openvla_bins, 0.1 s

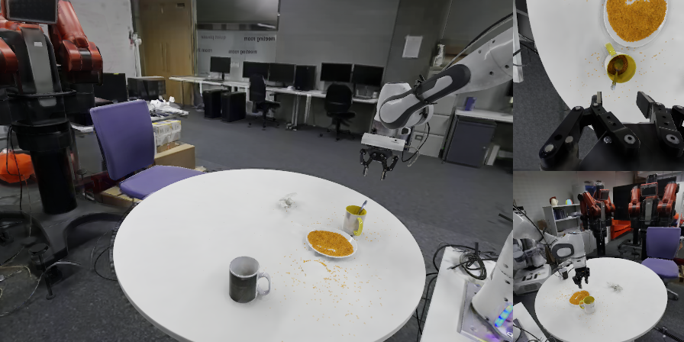R 447 18 1118, -5 92 40, -87 -24 43, 55. Camera 677, 5 -92 -38

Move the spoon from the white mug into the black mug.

131 134 136 125 146 138 147
